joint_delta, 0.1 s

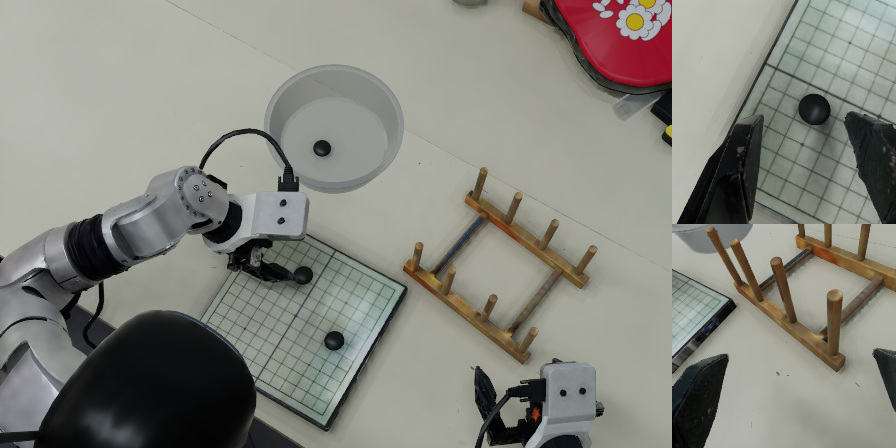R joints -6 -47 -12 -17 36 45 45, 296 -185 83, 61 64 -47, 64 -74 -19, 83. L joints -35 48 -20 -25 -15 71 -53, 285 95 55, 27 -56 -79, -89 -46 2, 46. Camera -19 -158 1076, 33 21 -92, 53 -85 0

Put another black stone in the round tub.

L526505513486499483501501
